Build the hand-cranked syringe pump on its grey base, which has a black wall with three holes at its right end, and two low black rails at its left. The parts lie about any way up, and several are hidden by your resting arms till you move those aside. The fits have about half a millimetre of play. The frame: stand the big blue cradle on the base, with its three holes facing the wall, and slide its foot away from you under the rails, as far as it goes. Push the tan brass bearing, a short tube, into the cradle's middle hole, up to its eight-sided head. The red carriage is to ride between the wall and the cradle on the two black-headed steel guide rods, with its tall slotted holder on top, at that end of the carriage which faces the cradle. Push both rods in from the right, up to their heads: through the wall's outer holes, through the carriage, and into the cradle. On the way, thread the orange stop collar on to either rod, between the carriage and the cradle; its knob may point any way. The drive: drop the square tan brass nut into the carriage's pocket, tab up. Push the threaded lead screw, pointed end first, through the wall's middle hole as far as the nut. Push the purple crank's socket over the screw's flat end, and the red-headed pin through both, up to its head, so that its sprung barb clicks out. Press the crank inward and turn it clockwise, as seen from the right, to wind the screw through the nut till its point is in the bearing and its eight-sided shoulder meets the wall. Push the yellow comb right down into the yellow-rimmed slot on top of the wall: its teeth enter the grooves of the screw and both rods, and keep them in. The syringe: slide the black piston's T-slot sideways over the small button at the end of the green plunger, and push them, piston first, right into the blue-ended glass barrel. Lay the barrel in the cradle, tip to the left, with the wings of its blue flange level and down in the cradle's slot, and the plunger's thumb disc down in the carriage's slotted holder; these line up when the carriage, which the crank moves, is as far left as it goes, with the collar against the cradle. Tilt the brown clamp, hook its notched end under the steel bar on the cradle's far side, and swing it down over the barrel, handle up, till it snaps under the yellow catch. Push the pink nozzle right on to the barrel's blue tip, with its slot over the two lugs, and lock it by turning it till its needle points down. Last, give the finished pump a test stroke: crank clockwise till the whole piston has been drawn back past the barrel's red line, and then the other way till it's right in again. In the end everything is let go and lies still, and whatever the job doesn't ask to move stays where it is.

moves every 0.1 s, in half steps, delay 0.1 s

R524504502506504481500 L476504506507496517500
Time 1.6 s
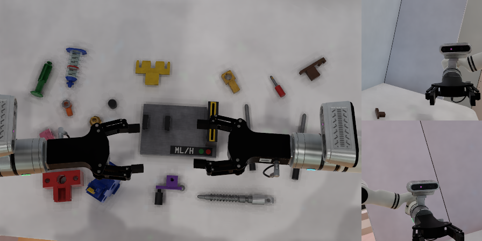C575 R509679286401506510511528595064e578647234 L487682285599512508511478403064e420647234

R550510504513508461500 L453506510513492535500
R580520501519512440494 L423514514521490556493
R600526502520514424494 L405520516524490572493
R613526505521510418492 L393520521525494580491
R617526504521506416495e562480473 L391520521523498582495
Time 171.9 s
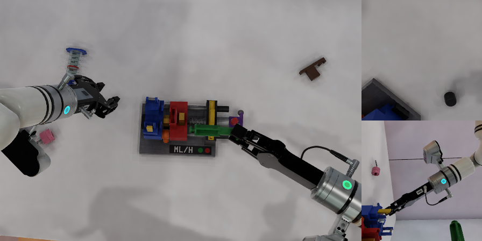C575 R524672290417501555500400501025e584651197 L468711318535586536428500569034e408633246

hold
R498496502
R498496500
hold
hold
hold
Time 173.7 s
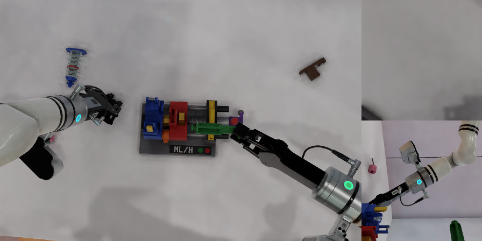C575 R523672290416500555500400501025e584651197 L469726319535586536428500569017e414638245

L498502500500500502491
hold
hold
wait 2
R522490500 L500476498500500498490
R546480498 L502450496498498496490
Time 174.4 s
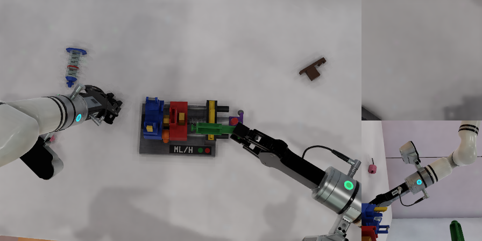C575 R525671290416500555501400502025e585651197 L470725318535587536428500569017e413638244

R560482499 L513418489488476479490
R560488497 L526400476479456462490
R528516498 L533408465468446450490
R496538500 L531422463462444447490
R462564501 L533434465458446447490
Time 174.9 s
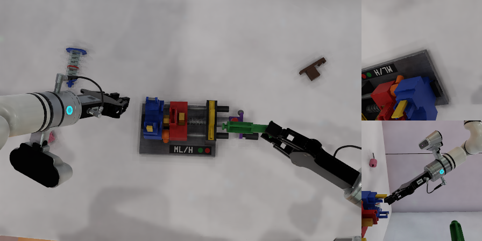C575 R534672289417500555500400501025e588650199 L477703312551579533415541534017e408637239

R444578503 L533442467454446448490
R444568501 L535450467450448448490
R454550502 L537454467450452448490
R476526502 L537460467446456448490
R490508501 L535464467442458449490
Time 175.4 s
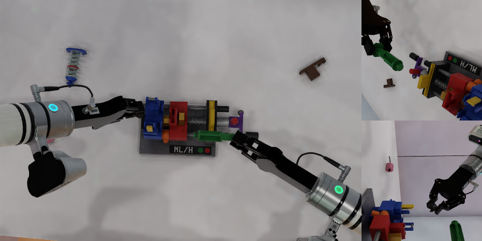C575 R524687290417500555500400501025e582653205 L487690303571564527443576469017e409642231

L534468469436460451490
L537472467434462453490
Re514496499 L547480464436468457490
Re516494499 L555488459436472457490
R504502502 L554494475462484475490
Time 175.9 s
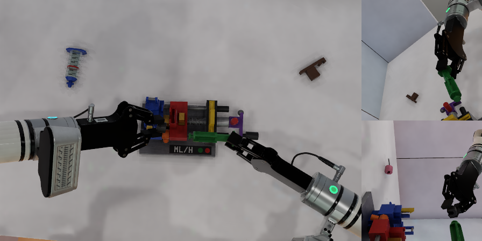C575 R523687290416500555501400501025e582653206 L498684293587546520491554416017e414646226

L553498490487494491490
L530496502
L510496501
L498498504
L498498504
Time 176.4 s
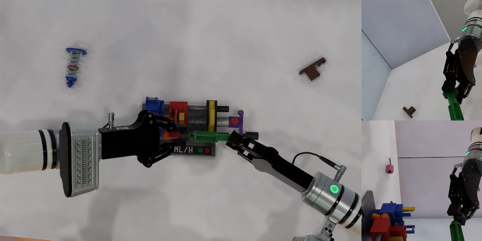C575 R523687290416500555500400501025e583653206 L504684291588543519494549413017e418649225

L498498504
L498498504
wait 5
L504498500500498506490
L510496499503494512490
L508498497505496512490
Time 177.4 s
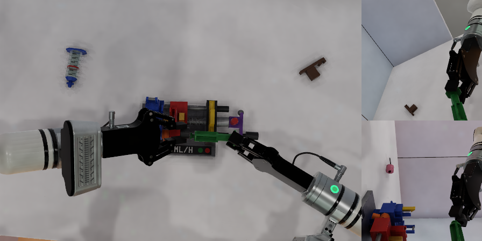C575 R523687290416500555500400501025e583652205 L505683292586547522495550413017e418649224

L506502500502500506490
L510504499
L510506497
L508508495
L504512498e492496501
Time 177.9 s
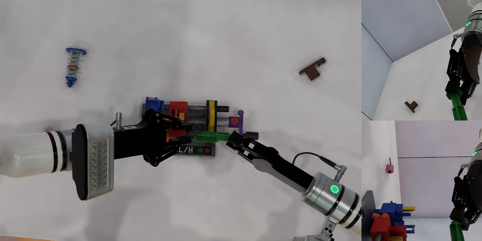C575 R523687290416500555500400501025e583652205 L507684292584548523494551414017e418649224

L500516498e490494501
L498516496
L498514498
L498510498
L500506500
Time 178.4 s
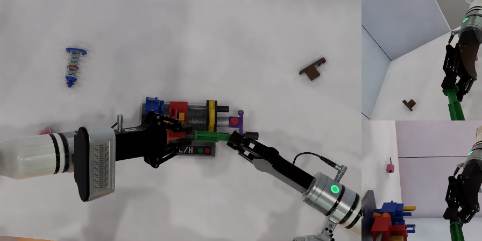C575 R523687290416501555500400501025e583652205 L506687292585548523494551414017e417649224

hold
hold
hold
L500502500500500500514
L500502500500500500512
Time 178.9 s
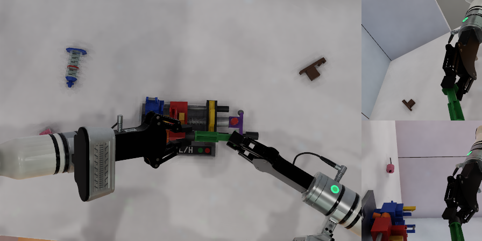C575 R523687290416501555500400501025e583652205 L506687292585548523494551414018e417649224

L500502498500500500509
hold
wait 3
L478498500
L454496502
L420500525481478508500
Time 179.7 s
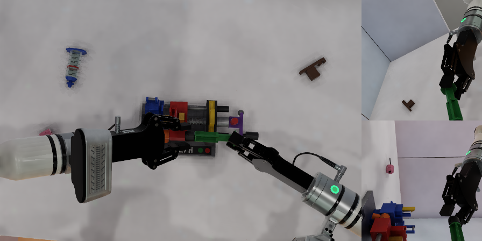C575 R523687290416500555500400501025e583652205 L502687292585548523494551414027e415648223

L403502538465460513500
R500476500 L400510550459448517500
R500450500500500496490 L402520552455438518500
R506420498500500494490e535478443 L408526552459432517500
R508402497499502492490 L412532549463430515500
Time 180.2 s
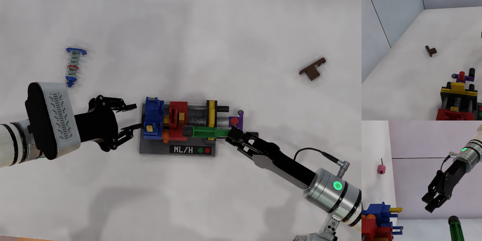C575 R522676290416501554500400501025e587650200 L479691303562569537538515409027e409644224

R508392497499502492490 L416540547469428513508
R508396497499502492490 L420544547473426510507
R508420497499500492490 L421554545477424508510
R506442500500500494490 L420560547480422506506
R506474500e512490497 L425572540486432503507
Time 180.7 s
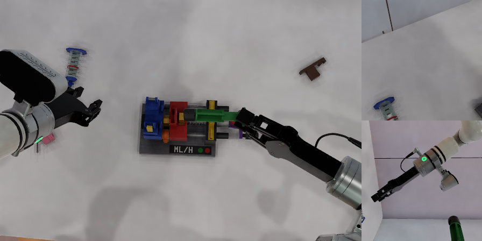C575 R523650290416504555496400502025e596644192 L457704315525584548589500454038e416648226

R504494500 L433578538494444502500
R502506500 L450564530498460500500
L466546523498472500500e503498512
L485522515500486500500e489494511
L491504509
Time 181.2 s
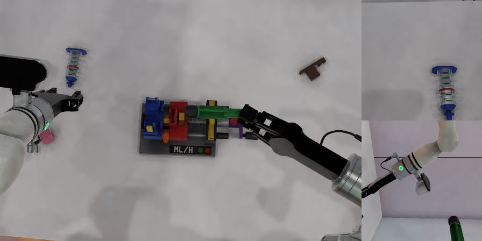C575 R523649290416505555495400502025e597643192 L445719321508586550599500486042e424651227

L496498504
hold
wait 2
L500500520
L505500540
L509496557502500500493
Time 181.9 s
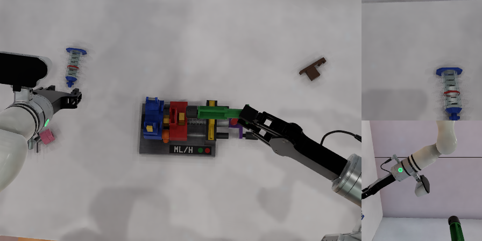C575 R523650290416505555495400502025e597643192 L445719325507586550599500486042e424649231

L511498563502500498493e493472563
L510512549502500498494e494476549
L503524534
L503532516
L509526509
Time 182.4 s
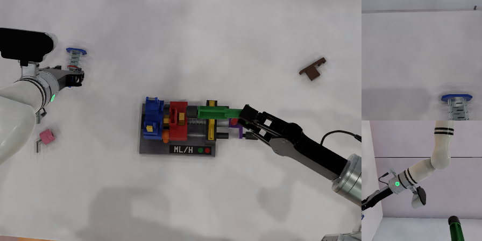C575 R523650290416505555495400502025e597643192 L446724335507586551599500486035e424646241

L508514505500502500476
L506504502500502500476
L506498502500500500485
L504500500500500500488
L504500500500502500488e494496502
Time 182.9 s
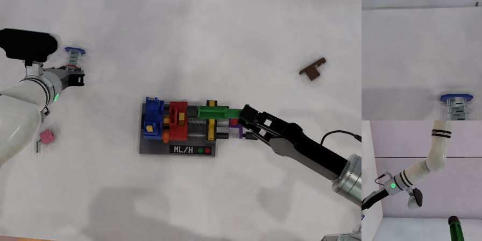C575 R523650290416505555495400502025e597643192 L446726336507586551599500486024e426646242

L504500500500502498488
hold
hold
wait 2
R522496498 L500478498
R546492496 L504458496
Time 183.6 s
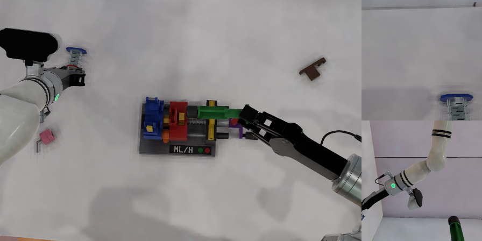C575 R525649290416505555495400502025e598642192 L447724335508586551599500485024e424645243

R556502497 L518452478494520504490
R552514496 L529458460489536509490
R530544496 L549452440487556507490
R510570497 L564444428487570507490
R482594497 L568440420488574505490
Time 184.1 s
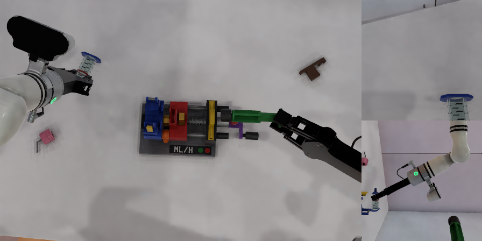C575 R536658290417506555494400502025e597643193 L458711324521590538585502448024e417640245

R466606501 L568440420490578503490
R450602500 L568440418494578497490
R444594503 L570438420496576494490
R452570502e452526532 L570440418499576490490
R462552501 L572438420501576486490
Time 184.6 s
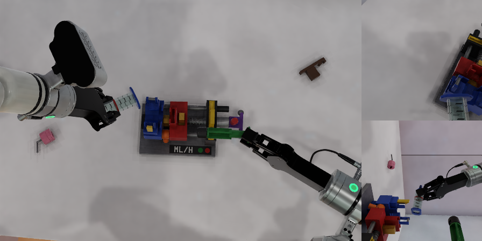C575 R527682290417506555494400502025e588650199 L474697305539591514536499407024e412632250

R478522502 L563450433501560488490
R490504501 L560458449503548488490
R498496502 L552478470501526492490
R498496502 L551492486500508496490
R500496502 L530500494
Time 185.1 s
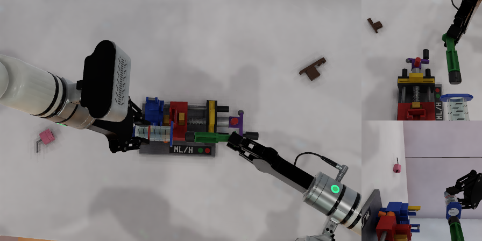C575 R523688290417505555495400502025e584652203 L490688292550587497495499400024e414628256

R500496502e510496497 L512498497
hold
hold
hold
hold
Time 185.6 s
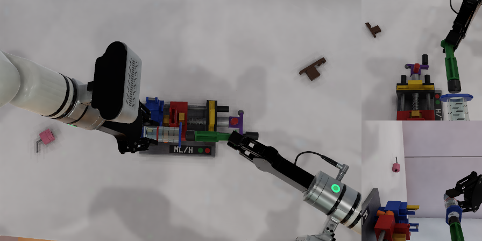C575 R523687290417505555495400502025e584652203 L492687292550586497494500400024e416629256

hold
hold
hold
hold
L506502498498498500490
L512502497
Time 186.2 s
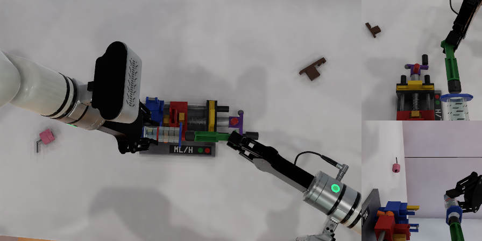C575 R523687290417505555495400502025e585652203 L492687292550586497495499400024e416629257

L512502497
L512502501
L514500501
L512500501
L512500499
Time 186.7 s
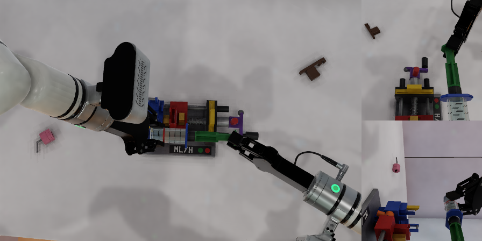C575 R523687290417505555495400502025e585652203 L495688292550587496495499400024e418629257

L516500499
L514500499
L514500499
L514500499
L514500499
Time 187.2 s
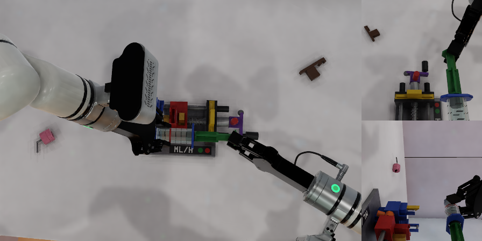C575 R523687290417505555495400502025e585652203 L497688291550587497495499400024e419629258

L514500499
L516500499
L514500499
L512500499
L514500501
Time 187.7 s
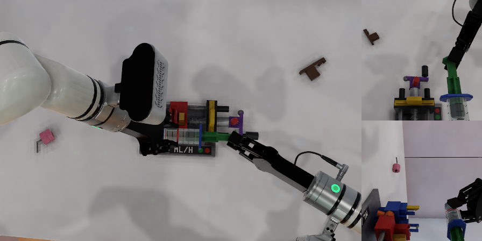C575 R523687290416505555495400502025e585652203 L500688291550587497495499400024e421629259

L514500501
L514500499
L514500499
L512500499
L514500501
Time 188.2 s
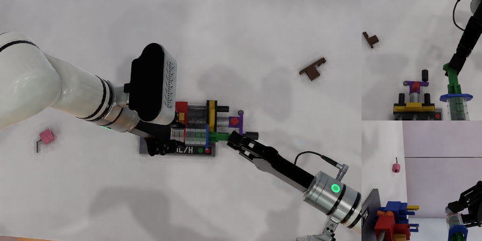C575 R523687290416505555495400502025e585652203 L503688291550587497495499400024e423630260

L516500501
L514500499
L512500499
L514500499
L514500499
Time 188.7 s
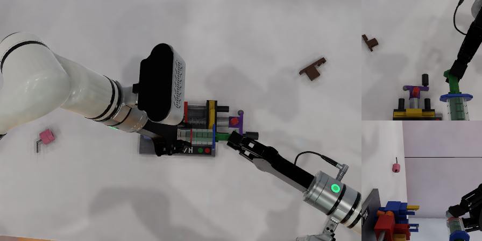C575 R523687290417505555495400502025e585652203 L506688291550587496495499400024e425630261

L514500499
L514500501
L514500501
L508500499
L506500500
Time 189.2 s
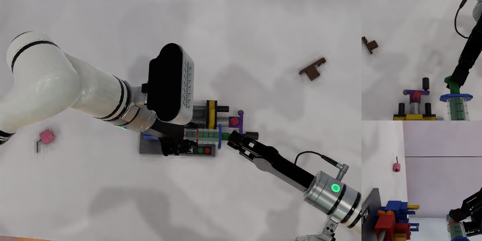C575 R524687290417505555495400502025e585652203 L508688291550587497495499400024e427630262

L506498498
L506498498
L506498498
L506498498
L500500500
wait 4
R498500500500500500514
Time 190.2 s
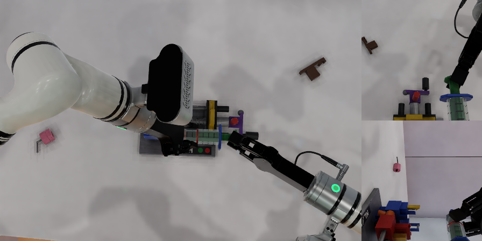C575 R524687290417505555495400502025e585652203 L508688291550587496495499400024e427630261

R500500500500500500514
R500500500500500500511
R502502502
R502504502
R502502502
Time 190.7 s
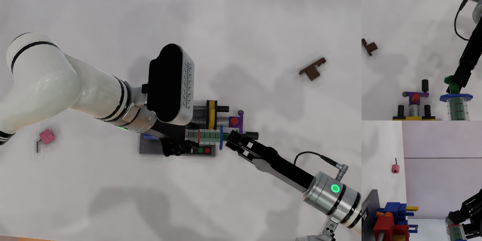C575 R523687290416505554495400502037e585652203 L509688291550586496495499400024e427630261

hold
R522500494
R541500487
R555502485498502498500
R557502483
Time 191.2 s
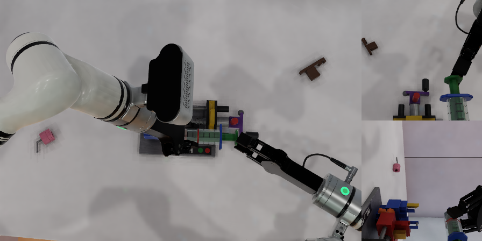C575 R529687288417505555495400502037e588650203 L508688291550586496495499400024e426629261

R535508505480500498500 L483492509
R508516527463500495500 L466482521
R486524553449502490500 L437486539500498502490
R480534568435504487500 L418494549
R478530580432510483500 L408518552
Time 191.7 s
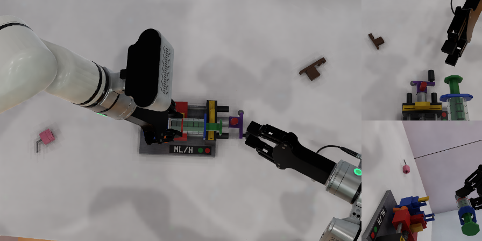C575 R530691296418529550494410542037e596644210 L497686298550587497494499400024e423627262

R479532584432514481500 L412536549502496500490
R479530584434518479500 L435558537
R479526586438520477500 L456568528
R482518576452518478500e467438633 L483562509
R483512562464516481500e448456603 L498550500
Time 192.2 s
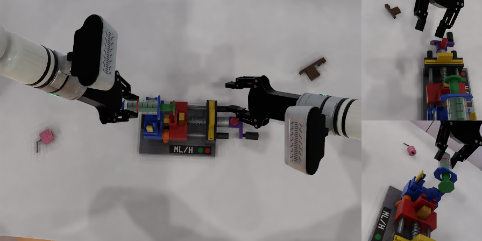C575 R525699317434567534498453588037e601630238 L481699307549587499496500400024e419627260

R486510525481506490500 L506526498
R490500505 L504510498
R500502496
R502502498
hold
